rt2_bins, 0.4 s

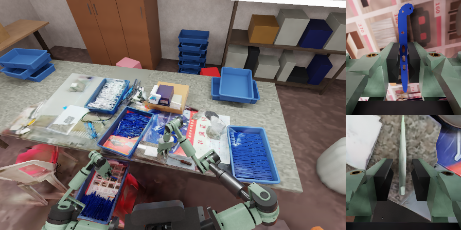R 502 -6 44, 8 15 -99, 18 -97 -13, 23. L 450 437 -137, 0 0 -100, 88 -47 0, 9. Camera -127 -47 1181, 65 -4 -76, -9 -100 -3

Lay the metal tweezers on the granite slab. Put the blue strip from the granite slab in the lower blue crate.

0 128 128 128 128 128 128 175 128 128 128 127 127 128 173
